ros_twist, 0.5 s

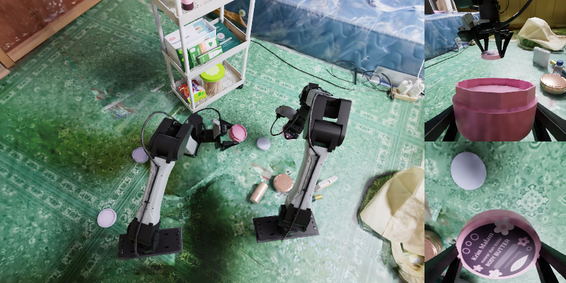R 397 -370 133, 5 11 -99, 75 -66 -4, 77. L 393 -119 162, -1 -99 -10, -99 2 -10, 73. Camera -114 14 1070, 47 -3 -88, -11 -99 -2

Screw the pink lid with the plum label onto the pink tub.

right_twist: {linear: {x: -0.015, y: 0.124, z: 0.052}, angular: {x: 0.16, y: -0.19, z: 0.64}}
right_gripper: {position: 0.036}
left_twist: {linear: {x: 0.000, y: 0.000, z: 0.000}, angular: {x: 0.00, y: 0.00, z: 0.00}}
left_gripper: {position: 0.032}
